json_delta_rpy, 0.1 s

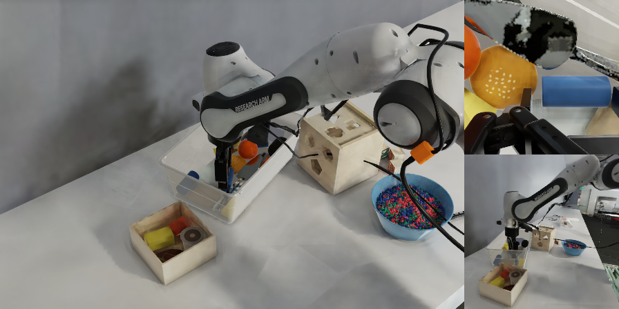R 671 113 31, 0 0 -100, -71 70 0, 73. Camera -175 748 993, 60 -47 -65, -61 -79 0

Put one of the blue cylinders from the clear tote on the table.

{"arm": {"grip": 0.78}}
